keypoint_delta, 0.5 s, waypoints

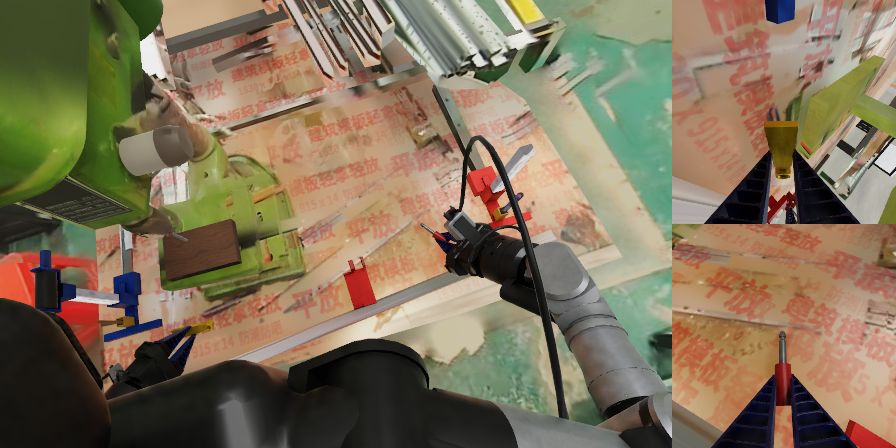R 149 802 203, -52 71 47, 67 1 74, 15. L -413 780 -4, 21 67 72, -20 -69 70, 22. Camera 843, -11 95 29, 99 11 0

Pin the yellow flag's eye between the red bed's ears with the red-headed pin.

R494498505497498494472498474 L514513494526472506507449545
